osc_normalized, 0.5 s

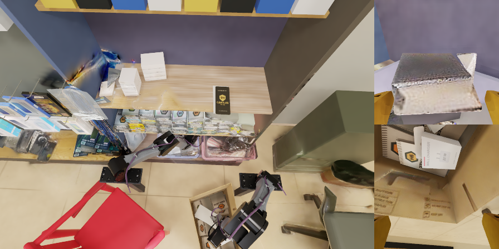R -262 -209 294, -30 -21 -93, 53 -85 2, 93. L 447 97 253, 81 58 -5, 58 -81 4, 93. Camera -187 8 1464, 46 2 -89, 5 -100 0

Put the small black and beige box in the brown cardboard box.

[0.000, 0.000, 0.000, 0.000, 0.000, 0.000, -1.00, 0.011, 0.010, -0.003, 0.000, 0.011, -0.003, -0.79]
